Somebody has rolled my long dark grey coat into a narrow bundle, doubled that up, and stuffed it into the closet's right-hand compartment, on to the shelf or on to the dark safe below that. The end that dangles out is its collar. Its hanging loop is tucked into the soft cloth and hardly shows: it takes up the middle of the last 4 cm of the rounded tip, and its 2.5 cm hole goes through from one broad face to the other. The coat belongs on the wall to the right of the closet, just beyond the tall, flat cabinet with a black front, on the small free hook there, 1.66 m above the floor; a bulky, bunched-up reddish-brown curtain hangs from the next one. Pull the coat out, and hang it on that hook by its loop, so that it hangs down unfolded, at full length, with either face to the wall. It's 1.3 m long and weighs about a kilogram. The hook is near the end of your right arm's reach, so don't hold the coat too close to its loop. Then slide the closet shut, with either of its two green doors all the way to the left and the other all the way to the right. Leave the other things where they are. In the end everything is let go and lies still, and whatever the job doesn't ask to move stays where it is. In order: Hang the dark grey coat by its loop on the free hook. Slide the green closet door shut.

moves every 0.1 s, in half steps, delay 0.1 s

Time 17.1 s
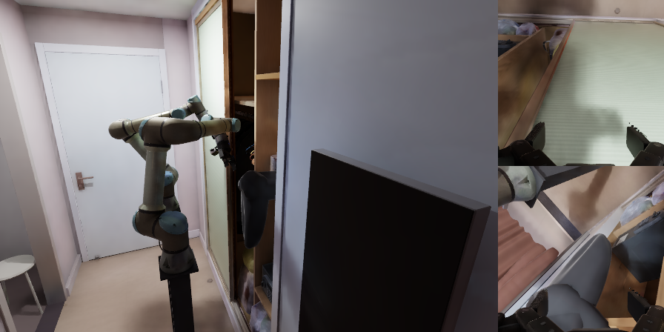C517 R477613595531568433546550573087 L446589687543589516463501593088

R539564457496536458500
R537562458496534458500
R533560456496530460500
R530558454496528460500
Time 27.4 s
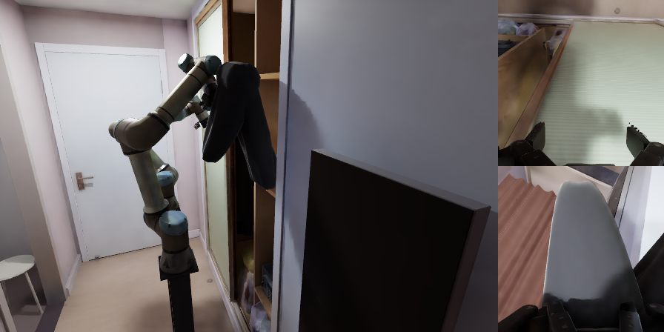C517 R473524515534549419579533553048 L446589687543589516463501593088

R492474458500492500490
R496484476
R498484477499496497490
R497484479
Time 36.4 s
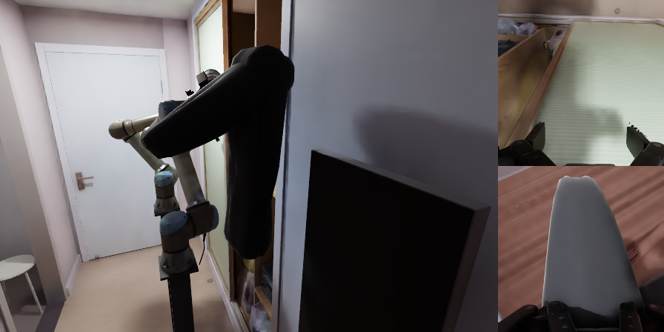C517 R478510422514522403547584526048 L446589687543589516463501593087

R508502470495498511490
R505502471493500510490
R507502468494500513490
R504502469492500512490
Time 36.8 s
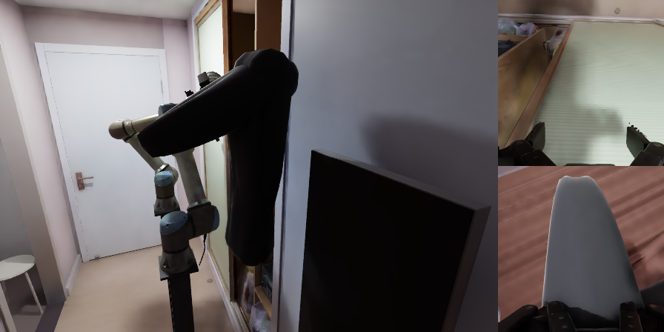C517 R479510417514519403541588523048 L446589687543589516463501593087

R506502470494498513490
R504502473493498510490
R505500476496498509490
R504500484496500504490
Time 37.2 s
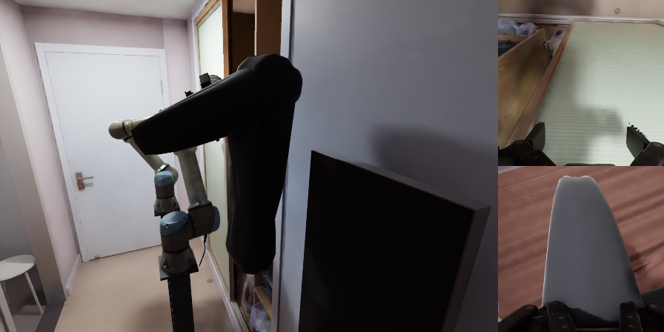C517 R479511412513516402534592519048 L446589687543589516463501593087

R504500484497500505490
R503498486496500504490
R504500482496498507490
R505500485495498506490
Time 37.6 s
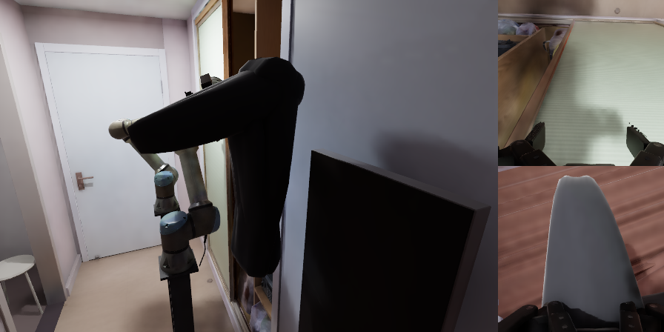C517 R480511409512514402531593517048 L446589687543589516463501593087

R504500487496498507490
R504500487497500505490
R504498488
R503496490496500503490
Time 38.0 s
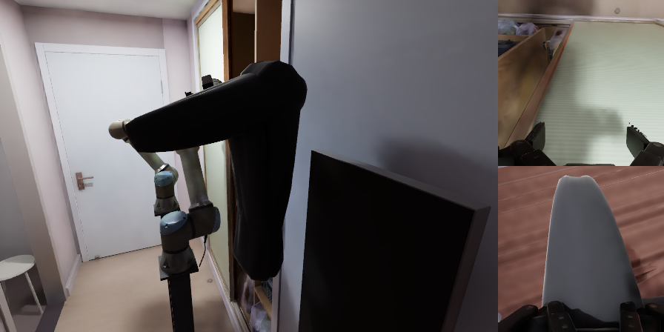C517 R480512406512513402527595516048 L446589687543589516463501593087

R504496493
R504498493496498504490
R504500493
R501500494
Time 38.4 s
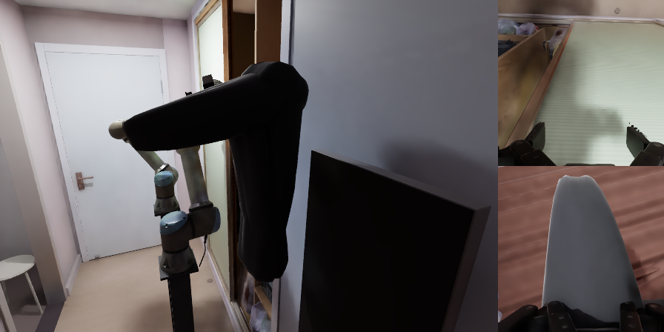C517 R480512405512512401525596514048 L446589687543589516463501593087

R503498495499500502490
R503498495
R504498493498500504490
R503496495
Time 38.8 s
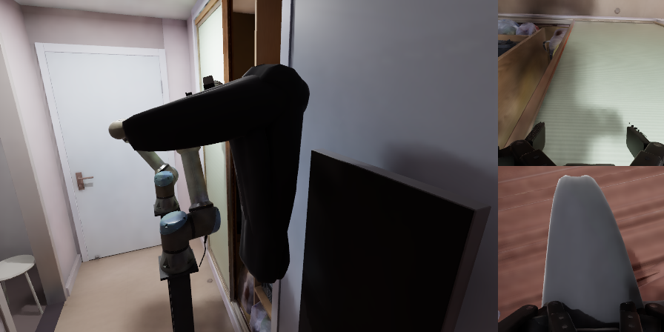C517 R481512404512512401524596514048 L446589687543589516463501593087

R503496495
R502496496497498501490
R503496495
R503498495496498503490
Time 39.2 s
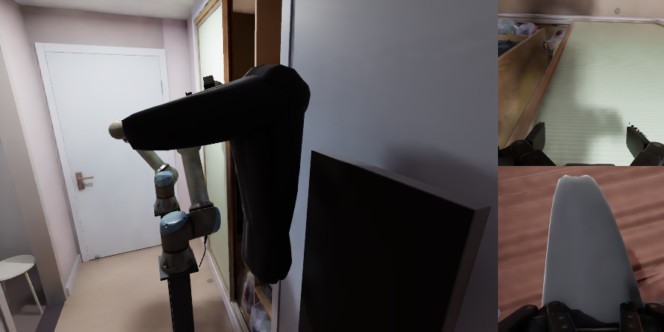C517 R481512403512511401523597513048 L446589687543589516463501593087

R503498495
R503500495
R502498496
hold
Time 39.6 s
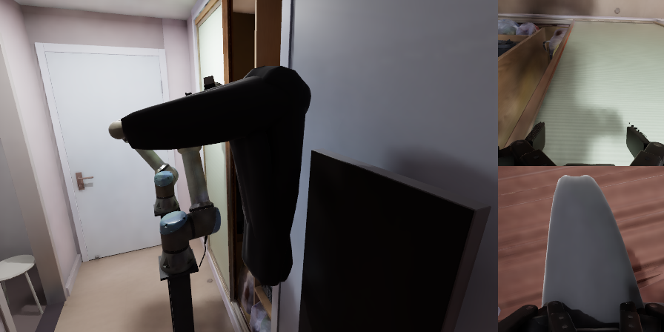C517 R481512402512510401521597512048 L446589687543589516463501593087

hold
hold
hold
hold
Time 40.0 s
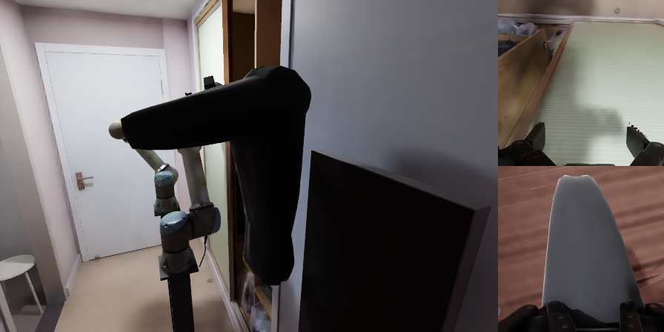C517 R481512401512510401521597512048 L446589687543589516463501593087

hold
hold
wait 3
R501500498498500504490
R504500493496498507490
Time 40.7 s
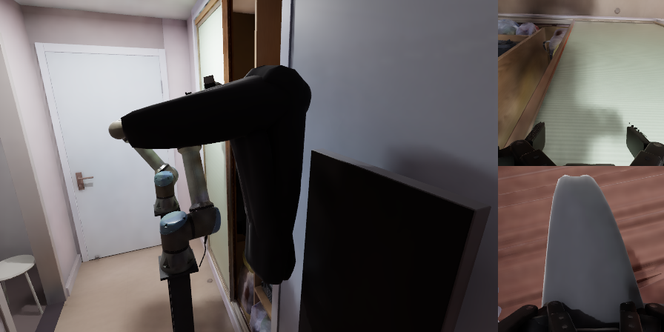C517 R481512402512509401521597512048 L446589687543589516463501593087

R506498483494496513490
R511500474491494518490
R513498466486492524490
R513498460482490531490
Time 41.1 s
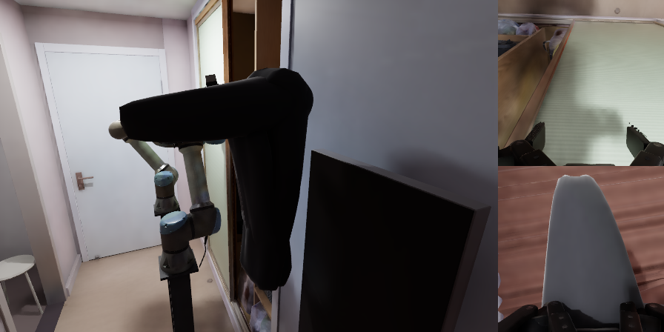C517 R482510399514506401513599507048 L446589687543589516463501593087

R511496456477490538490
R510496453474490543490
R507496454470492546490
R505496453468492551490
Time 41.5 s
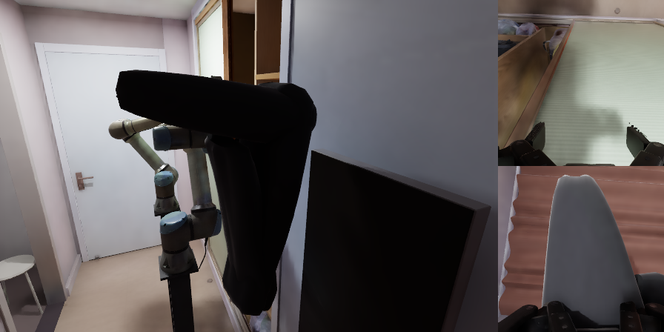C517 R484509391521495402489599492048 L446589687543589516463501593087

R504498457463494555490
R499500462462496559490
R496502467459500560490
R492506471457502559490
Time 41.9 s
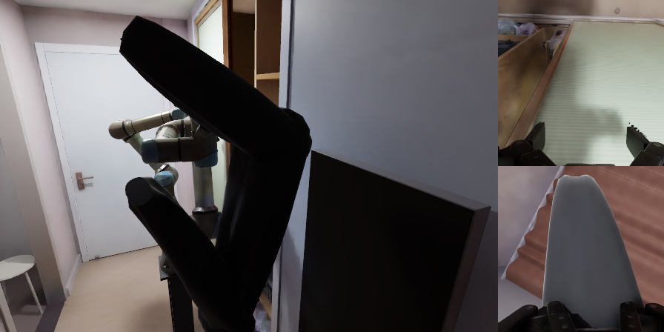C517 R485508384528480406457585469048 L446589687543589516463501593087

R492510476456504561490
R489514481458506562490
R489516486459508560490
R489520490461508556490
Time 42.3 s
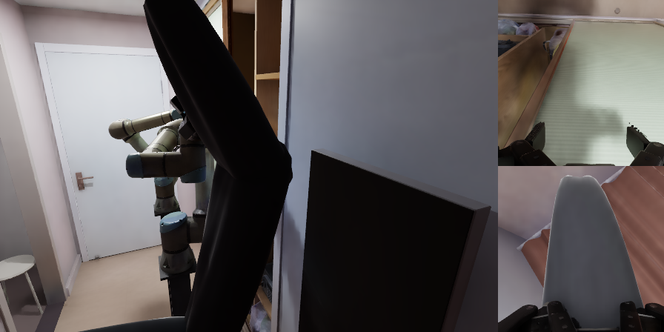C517 R483508380536467413429551451048 L446589687543589516463501593087

R490524493463508551490
R491524496466510546490
R492524498471510539490
R494520499477508533490
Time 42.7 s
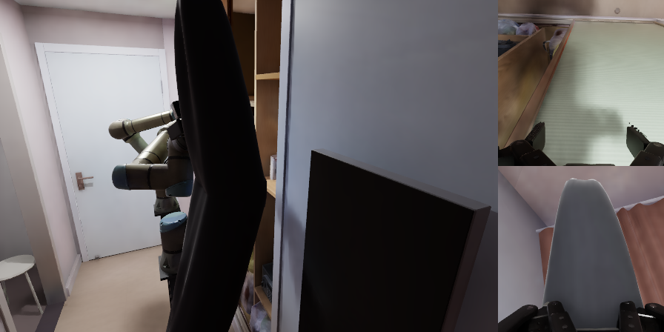C517 R481512379543460419416514448047 L446589687543589516463501593087

R494518499483506525490
R496512498488504514490
R499510497495502506490
R499506497
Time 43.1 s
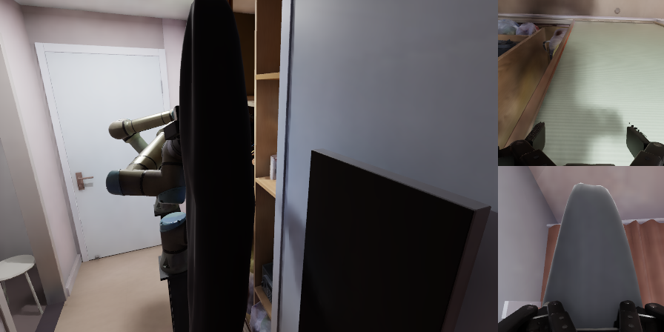C517 R480514379546457422413497450047 L446589687543589516463501593087

R499504497
R499504497
R499504497
hold
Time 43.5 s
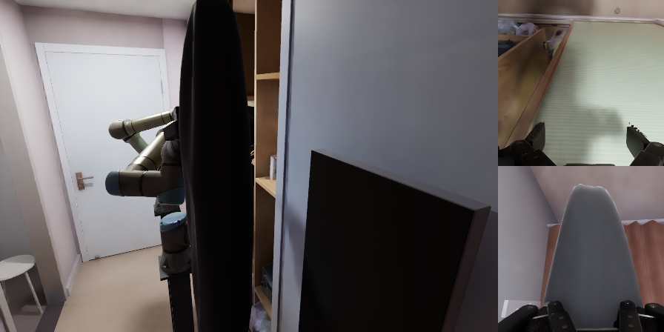C517 R480514379546457422413496450047 L446589687543589516463501593087

hold
hold
hold
hold
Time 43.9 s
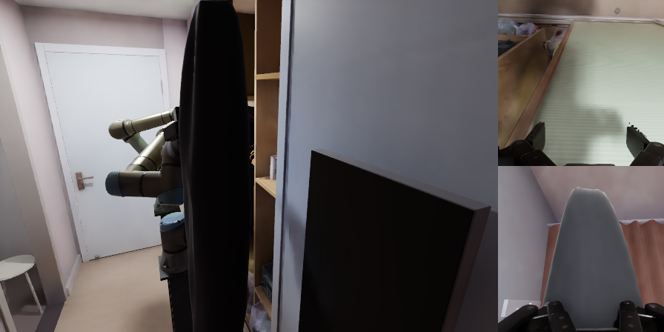C517 R480515379546458422413496450047 L446589687543589516463501593087

hold
hold
hold
hold
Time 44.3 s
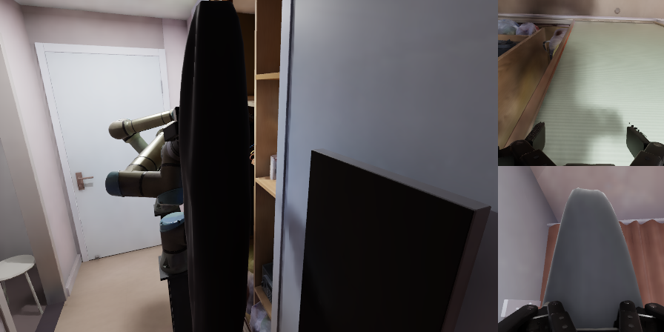C517 R480515379546458422413496450047 L446589687543589516463501593087

hold
hold
hold
hold
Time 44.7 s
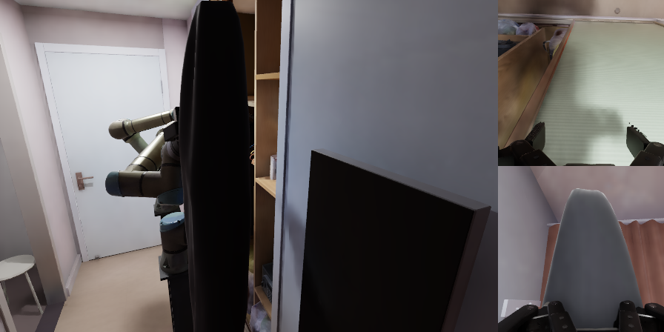C517 R480515379546458422413496450047 L446589687543589516463501593087

hold
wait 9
R504498493
R509494473501500503490
R518488442498498508490
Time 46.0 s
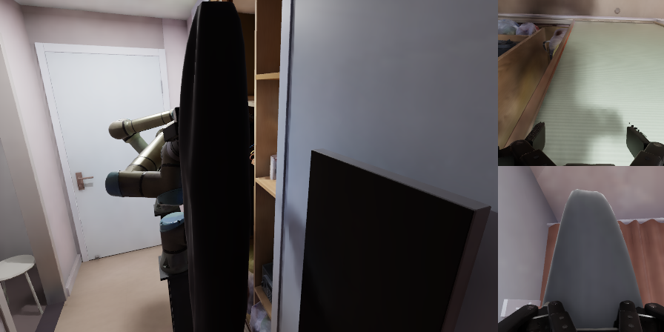C517 R480515378546458422413496450047 L446589687543589516463501593087

R529486410497498514490
R543490383496498518490
R557498363495498520490
R571510345493496523490
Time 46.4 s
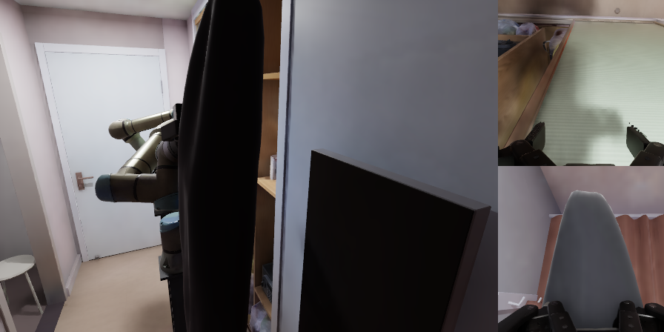C517 R486513361551461423414488450047 L446589687543589516463501593087

R587526335492496525490
R601544334491494527490
R612562339489494526490
R619578347489494526490
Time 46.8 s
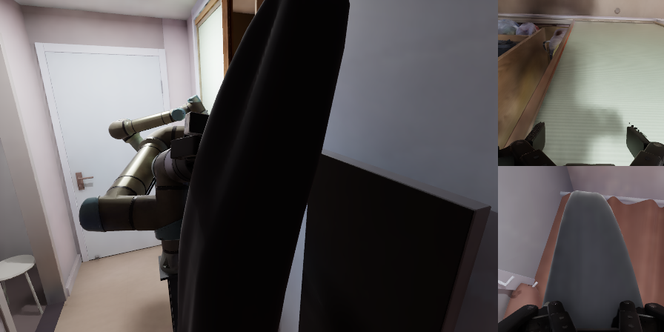C517 R502519331559466426419473448047 L446589687543589516463501593087

R625590361488494523490
R623598380488494523490
R618600402489494521490
R608596422490494520490
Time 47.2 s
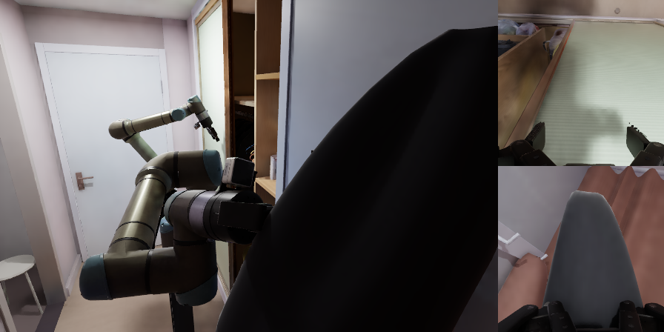C517 R524536306566471431426458448047 L446589687543589516463501593087

R591584443492496516490
R569566461492496512490
R544540479495498506490
R521514493
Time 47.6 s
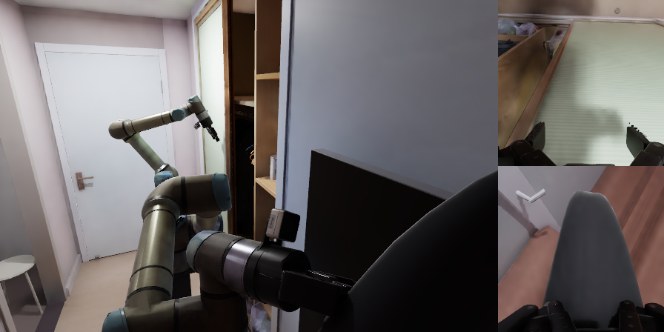C517 R539551296570474434432449448047 L446589687543589516463501593087

R506500501
R502496501
R501496503
R501496503
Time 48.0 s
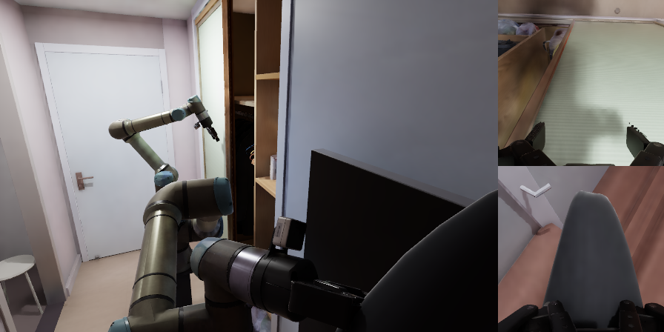C517 R540552295571474434432448448047 L446589687543589516463501593087

R501496503
R501496503
R501496503
R501496503
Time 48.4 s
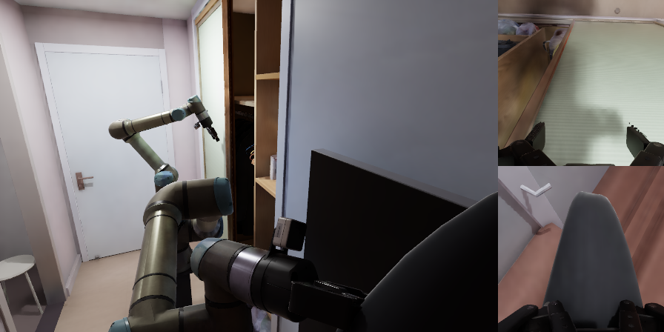C517 R540552295571474434432448448047 L446589687543589516463501593087

hold
hold
hold
hold
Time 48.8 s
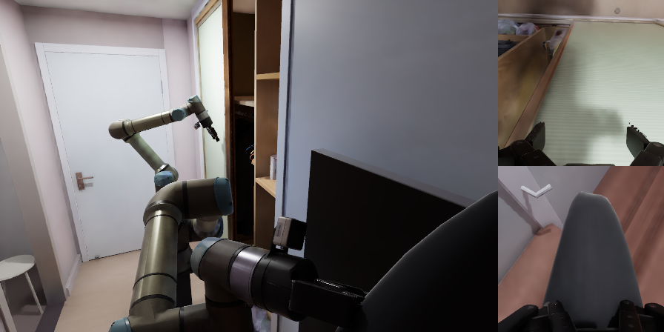C517 R541552295571474434432448448047 L446589687543589516463501593087

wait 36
R510498507499498502490
R518496513498498504490
R524494519497496505490
R522494518496496504490
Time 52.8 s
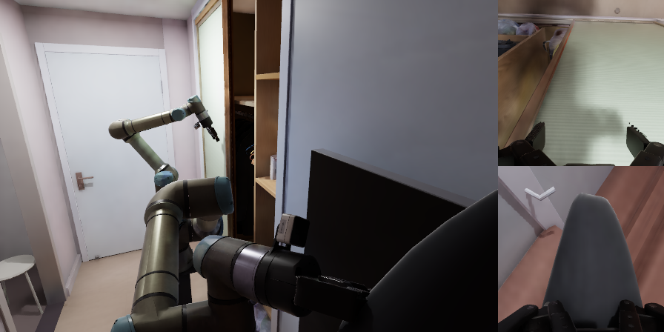C517 R542551297572474435434446448047 L446589687543589516463501593087

R519498516
R519498516496498503490
R514502512
R513500511498498504490
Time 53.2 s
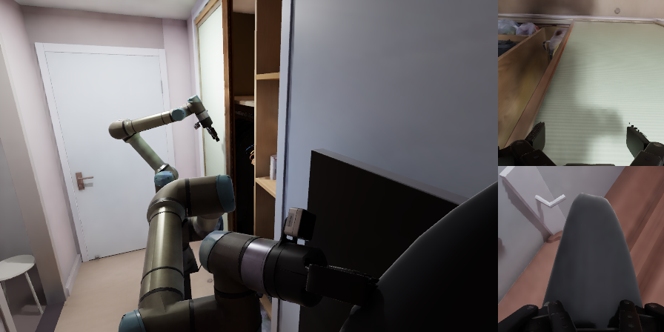C517 R546550300573474437436444448047 L446589687543589516463501593087

R512500508
R513500509
R512500508499498502490
R509500509
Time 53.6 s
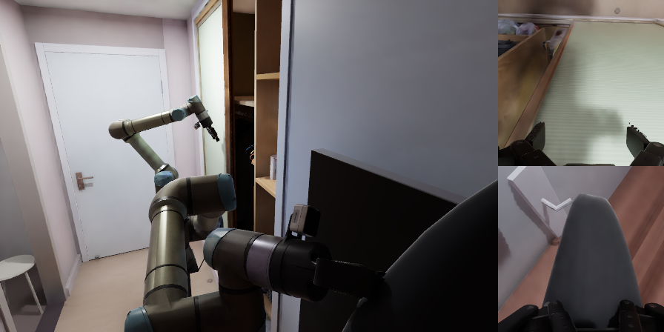C517 R548550301574475438437443448047 L446589687543589516463501593087

R508500506
R508500506499500502490
R508500506
R506500505499498502490
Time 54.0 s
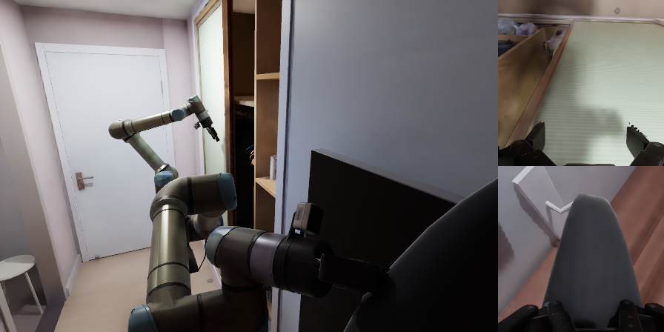C517 R550549303575475439438442448047 L446589687543589516463501593087

R504502504
R505502503
R504504500
R505502503499500502490
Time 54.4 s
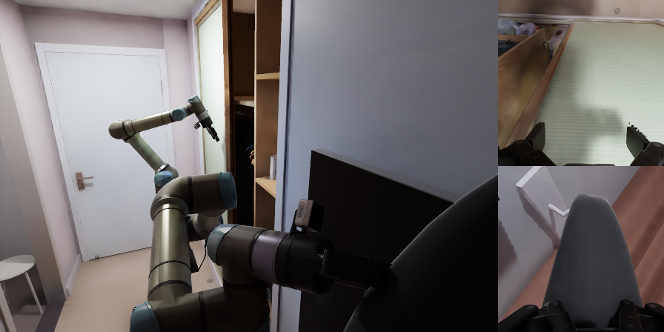C517 R551549304576475439438441447047 L446589687543589516463501593087

R505502503
R504502502
R505502503
R505502503
